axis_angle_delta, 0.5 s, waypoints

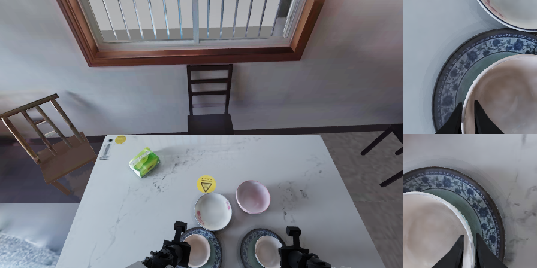R 288 -250 57, 43 13 -90, 1 -99 -14, 13. L 304 133 57, 38 -23 -89, -25 -96 13, 12. Base. Camera 157 60 941, 63 0 -78, 0 -100 0

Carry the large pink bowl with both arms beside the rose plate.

right position: -0.6 0.2 4.0; rotation: 0.99 0.08 0.13 1.0; gripper: 5.2
left position: -0.2 -0.4 5.0; rotation: 0.03 0.99 0.16 0.8; gripper: 5.2
base: 0.0 0.0 0.0
